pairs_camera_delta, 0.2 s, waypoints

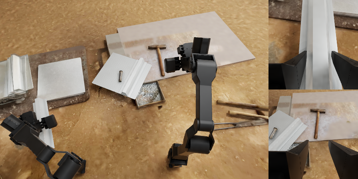R 217 -133 772, -11 -27 96, 99 -14 8, 34. L -496 180 858, -24 -6 97, 92 -33 21, 39. Camera 925, -1 -53 -85

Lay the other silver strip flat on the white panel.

R: position x=+0 y=+0 z=+0 rotation rx=+0.0 ry=+0.0 rz=-0.1 grip=-1 | L: position x=-6 y=-47 z=+8 rotation rx=+0.1 ry=+2.5 rz=+4.3 grip=-39
